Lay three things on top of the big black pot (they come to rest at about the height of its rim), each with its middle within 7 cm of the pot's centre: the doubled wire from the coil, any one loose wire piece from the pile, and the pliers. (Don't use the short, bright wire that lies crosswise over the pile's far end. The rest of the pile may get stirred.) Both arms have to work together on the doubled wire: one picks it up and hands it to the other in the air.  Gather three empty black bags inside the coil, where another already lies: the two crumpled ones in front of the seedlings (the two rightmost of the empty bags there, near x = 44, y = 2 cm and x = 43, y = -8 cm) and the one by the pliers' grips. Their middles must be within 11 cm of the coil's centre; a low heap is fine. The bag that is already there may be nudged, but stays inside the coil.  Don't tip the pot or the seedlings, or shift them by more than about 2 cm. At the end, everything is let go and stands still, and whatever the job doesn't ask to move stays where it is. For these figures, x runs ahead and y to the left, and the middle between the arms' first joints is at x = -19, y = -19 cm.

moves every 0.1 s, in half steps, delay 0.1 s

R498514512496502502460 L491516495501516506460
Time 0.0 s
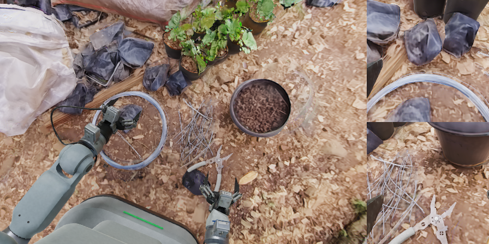C583 R535746233517557581598502478102e506671090 L449746300544558569586496449102e364690176

R498528522493502502460 L480532489500532510460
R496534530492502504460 L465544489499536514460
R499536530490502502460 L465544489499536514460
R498532532490502502464e523540535 L468544489499536514469
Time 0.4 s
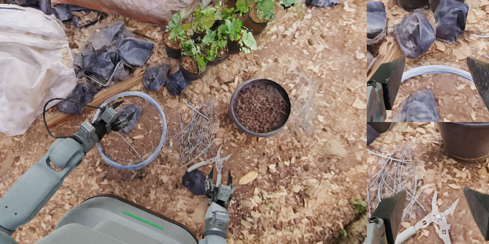C583 R535752238517562576597503476048e507677095 L446752298555562556570501429050e353685185

R499532530490502502476e531536535 L468544492499536514481
R496534530490502502491 L470544489499536514494
R496536530490502502500 L470544489499536514500
R495534532492502504500e520534539 L470542489499536514500
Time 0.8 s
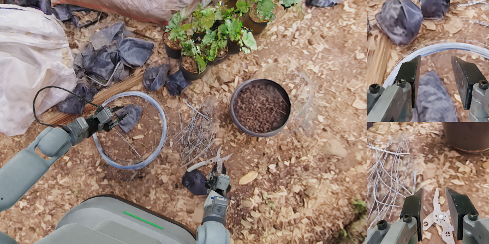C583 R534759243517568571597503474024e510685102 L441760295562568539548506413031e344678197

R497534529492502504500e527530540 L469542490499536514500
R497536529490500502500 L469544490499536514500
R497536529490502502500 L469544490500536513500
R496534530490504502500 L471542492500536513500
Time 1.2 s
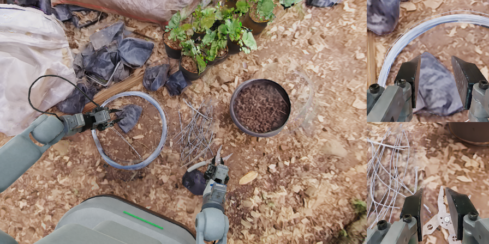C583 R534766249517573566596503472024e514691111 L436768293564574522522509403031e340673209

R494534529490502502500e530526545 L469542490499536514500
R496534530492502504500e543522545 L471542492499536514500
R499536530492500501500 L471542492499536514500
R496536530490502502500 L471540492500536513500
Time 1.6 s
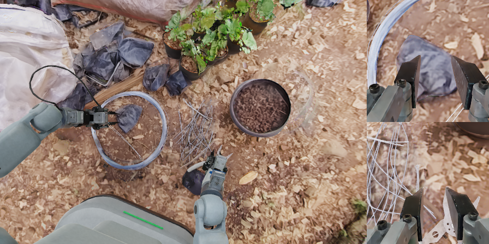C583 R534773255517577561595503470024e517697120 L431776290560580504494509401031e342673220

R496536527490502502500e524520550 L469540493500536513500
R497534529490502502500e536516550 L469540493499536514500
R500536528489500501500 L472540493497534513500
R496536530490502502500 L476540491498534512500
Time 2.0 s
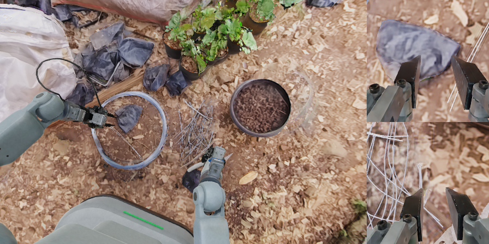C583 R533780260516582555595502469024e521701130 L426784287551585488467507406031e346674228

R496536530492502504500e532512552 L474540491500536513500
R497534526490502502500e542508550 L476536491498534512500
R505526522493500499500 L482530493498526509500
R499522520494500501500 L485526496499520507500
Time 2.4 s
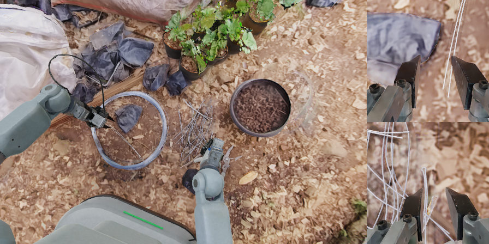C583 R533786265516585550594502467024e526703139 L421791285540589477445503417031e351677234

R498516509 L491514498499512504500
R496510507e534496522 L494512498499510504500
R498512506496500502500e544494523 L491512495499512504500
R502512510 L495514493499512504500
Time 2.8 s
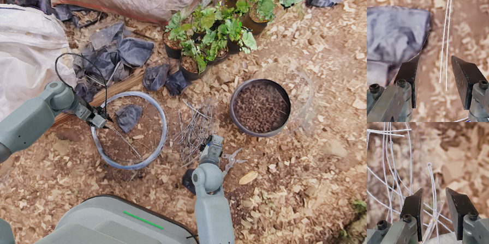C583 R532789267515587548594503466024e529703144 L419794284535590473437501422031e354678237

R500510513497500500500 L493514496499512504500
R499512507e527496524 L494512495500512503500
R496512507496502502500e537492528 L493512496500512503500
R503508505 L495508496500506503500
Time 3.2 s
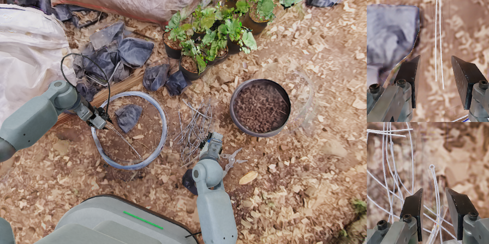C583 R532791269515588545594503465024e534702148 L417797283530591471431499428031e356679239

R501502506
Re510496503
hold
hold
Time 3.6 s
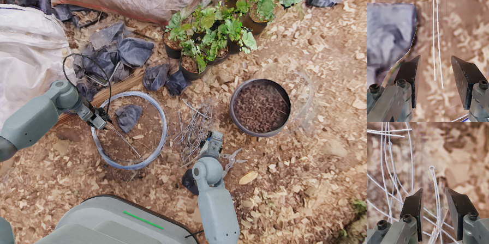C583 R532791269515588545594502465024e536702150 L417797283529591471430499428031e357680239

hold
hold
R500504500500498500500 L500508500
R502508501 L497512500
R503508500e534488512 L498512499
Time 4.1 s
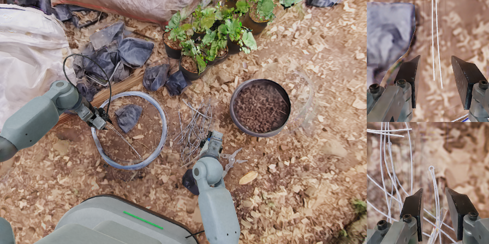C583 R532792269514588545594502466024e538701150 L417798283529591470430499428031e357680239

R503506503500498500500e543484517 L499512502
R505506504 L500514503
R500506503 L500512503
R499508502500498500500e527488514 L499512504
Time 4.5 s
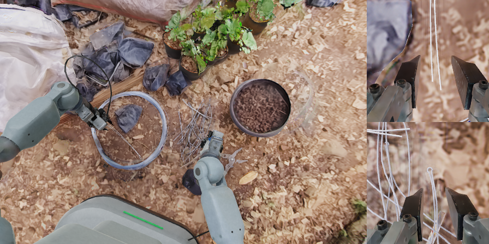C583 R533793270514588545594502467024e543699153 L416801283529591470430499428031e359681239

R500508503e536484519 L497512503498498499500
R506506502500496497500 L499510502
R502508501 L500508503
R502510501 L503506503
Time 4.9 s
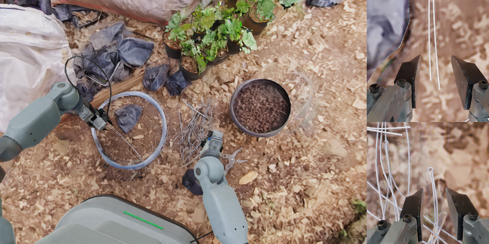C583 R533795270513588546595502468024e548697155 L416803283529591470431498428031e360682240

R503512503500496500500e525488517 L503506503
R501512506e529486521 L502506501
R505512504 L502506501
R502512501500496500500 L502508501e501496508
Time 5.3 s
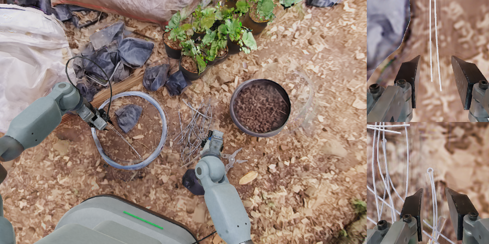C583 R533797271513588546595502470024e550696158 L416804283529591470431498428031e361682240

R502512501 L503508503e502494510
R505510504e517490517 L497506503
R503506503e519488518 L496504505
L497504503
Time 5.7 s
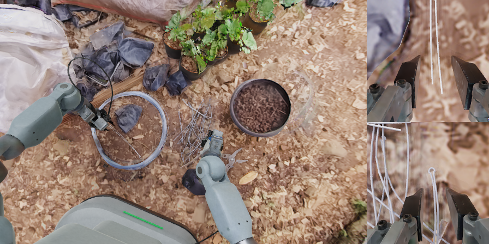C583 R533799272512588547596502471024e552695160 L416805283529591470431498428031e361682241

L500506503
L503508503
L503506503
R500500500 L500500500
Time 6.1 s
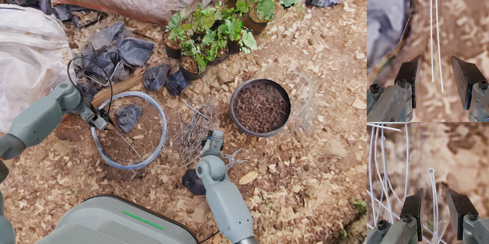C583 R533799272512588547596502471024e553694160 L416806284530591470431499428031e362682241

L500500500
L500498500
hold
R500500500500500500475 L500500500500500500470
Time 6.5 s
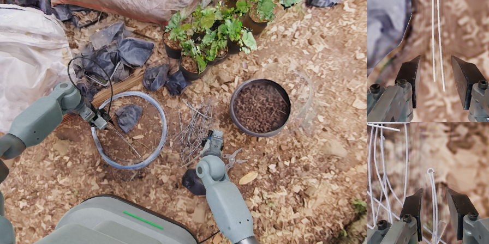C583 R533799272512588546596502471024e553694160 L416806284529591470431499428031e362682242

R500500500500500500475 L498502499500500500470
R500500500500500500486 L498502499500500500480
R500500500500500500495 L498502499500500500490
R500500500500500500495e512492510 L498502499500500500490
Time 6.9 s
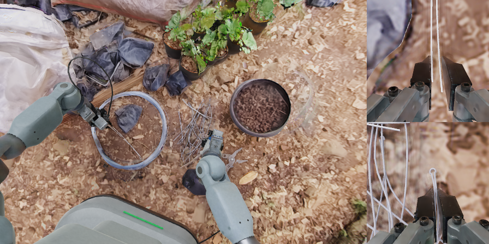C583 R533799272512588546596502471005e553694161 L416806283530591470431499428012e362682241

R500500500500500500495e515490513 L498502499500500500490
R508488522512498494495 L498476499
R513478544528500492495 L497448500
R513476547530500491495 L502434504
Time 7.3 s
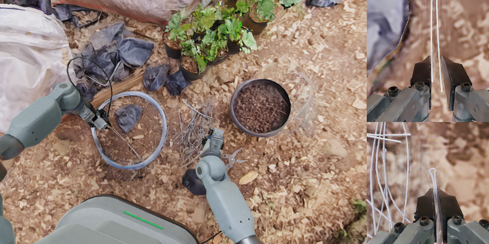C583 R535796278515582556596502472005e554694162 L415802282529591470431498428012e359680241

R513480541528500492495 L508432506501498498490
R515478545530500491495 L509434502500496497490
R512478546530500491495 L506434502500494497490
R507462529521500494495 L505434504500494497490
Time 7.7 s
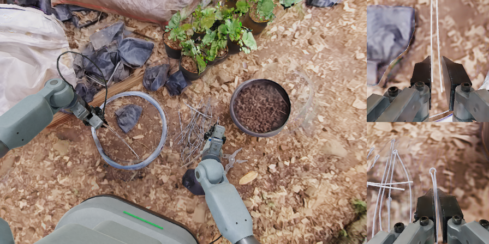C583 R539790288520566572596501472005e554694160 L416789283531590470433498425012e351674240

R503442515514500496495 L506434502500494497490
R496412499508496499495e526482465 L505434504500492497490
R490396484500494503495e535472454 L503434503500494497490e467456502
R485386477497492503495 L503436503500494497490e469454503
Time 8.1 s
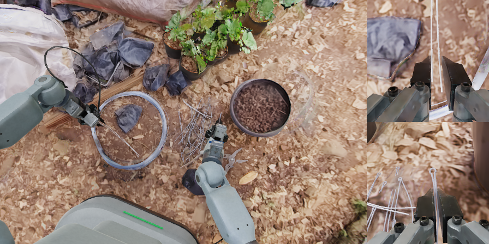C583 R540776287520563575597500474005e557691156 L416776283534590471438498422012e345667239

R479382478497488503495 L504436501500494497490
R483428486499492504495 L506460499
R488472498 L503484503
R491502498 L503496500
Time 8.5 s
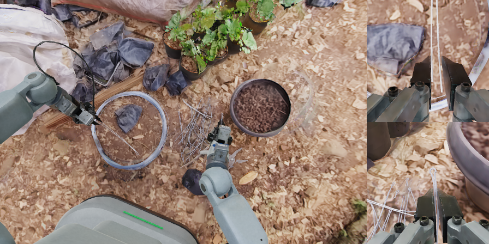C583 R538761285516563576598501479005e564686151 L416769284535589472440499420012e341661239

R494504498 L503498500
R494502498 L503498500
R494502498 L503496500
L504496501
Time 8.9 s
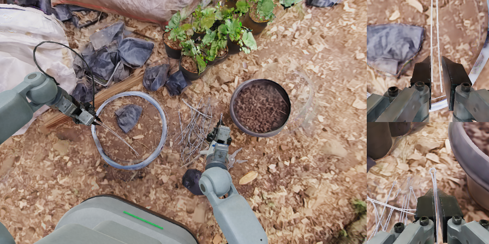C583 R537761284516564575598501479005e564686151 L416769283535589472440499420012e341661239

L502498501
hold
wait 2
R500470500497498500495 L522492505503498500490
R500442500493496502495 L543484507506494499490
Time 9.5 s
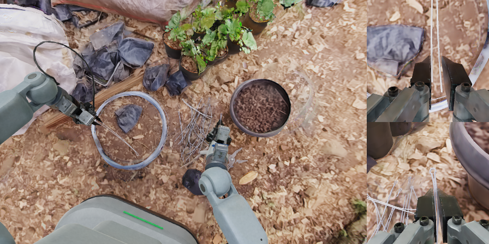C583 R537760283515565574598501479005e565685151 L417768284535590473441499419012e341661239

R501434506494496501495 L546482507505496497490
R505432509494496501495 L546482504505496497490
R508430509493496502495 L548480508504494498490
R513434513496498502495 L546482504504498498490
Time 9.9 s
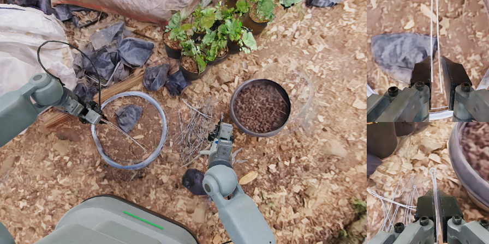C583 R538748284512570570598502482005e569680152 L426764285537590477445502417012e342662239

R523450519494494501495 L551480508505496497490
R535462523489490501495e542454534 L559476510508494496490
R554470531488490498495e548446542 L569472510508494496490
R559482535490490497495 L571472508508494496490
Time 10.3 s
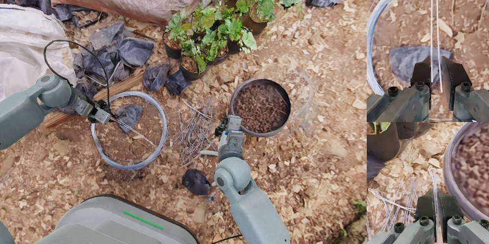C583 R543739288507575566599502488005e575674157 L436760287539590483448506415012e344664239

R556500530490492500495 L569472510508492496490
R557504531491492498495e528458536 L568472509507494495490
R560508528491492498495e531452538 L568472509507494495490
R561506529491492498495 L568474509508492496490
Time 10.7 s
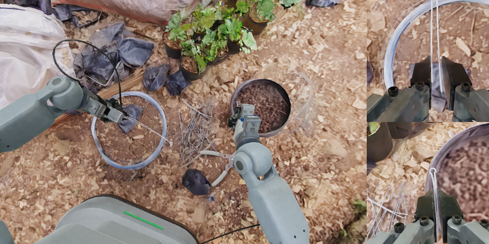C583 R553740294502579561600502495005e581666164 L449755289542590490454511412012e347668241

R560506528490494500495 L569472507508494496490
R558506530490494500495 L569472504508494496490
R556506530490492500495e525436554 L569474507508494496490
R560506528488492498495e523432557 L569474504507494495490
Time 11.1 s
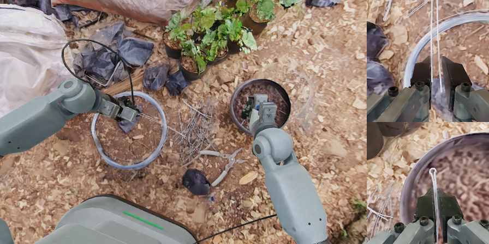C583 R562741299497583556600503501005e584658172 L462750291544590497459517410012e353673242

R558514524490494497495 L563476505505494497490
R543520520493496496495 L552480506507496498490
R527526512494496498495 L543484504505498497490
R518516507e505472525 L526490500
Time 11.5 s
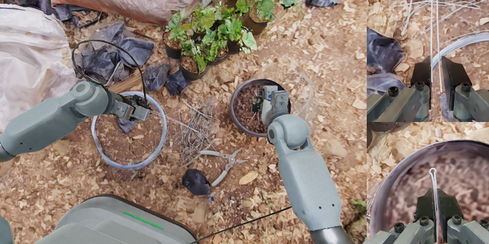C583 R570744303496586551600502505005e586651180 L473745292546589502463522410012e358677244

R510516503e506470521 L520492501503498500490
R507516501 L522494502
R504520498 L524492499501498498490e521518496
R500516500 L517494501e518518494
